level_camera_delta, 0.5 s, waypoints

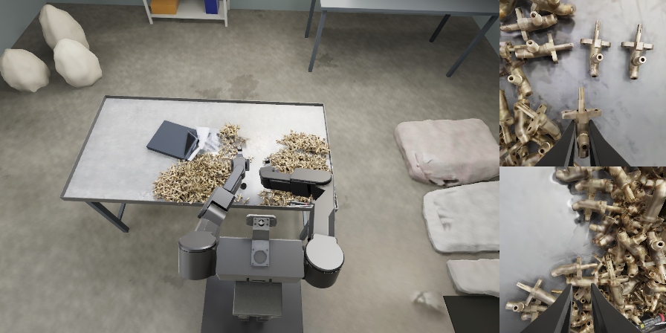R 138 1303 689, 25 95 20, 96 -26 7, 17. L -39 1333 797, 0 91 40, 100 -1 2, 12. Camera 1373, 1 86 52, 100 -1 0

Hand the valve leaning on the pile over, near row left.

R501513498499499499501 L503506500500500500488
